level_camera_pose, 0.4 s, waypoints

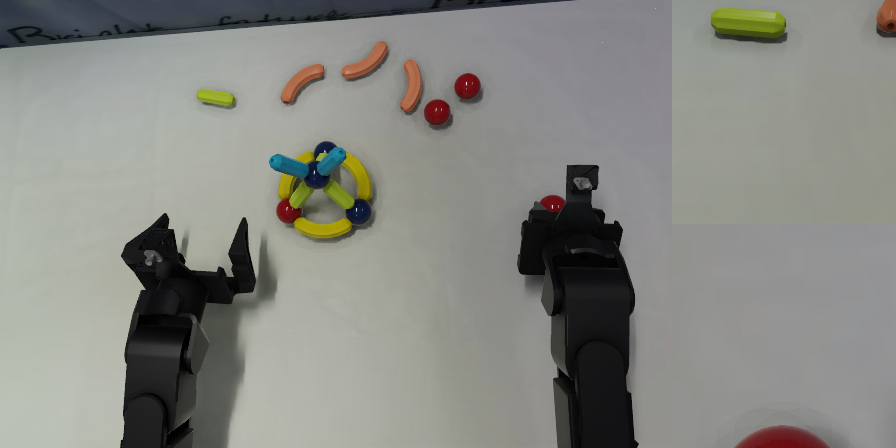R 179 722 187, 2 71 70, 100 0 -4, 34. L -250 687 173, 7 38 92, 100 1 -8, 99. Camera 752, -12 96 24, 99 12 0
R545681297502571570600500496034 L438672293507538592600501492099

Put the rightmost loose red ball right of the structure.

R546683295504572569600500495020 L437672293
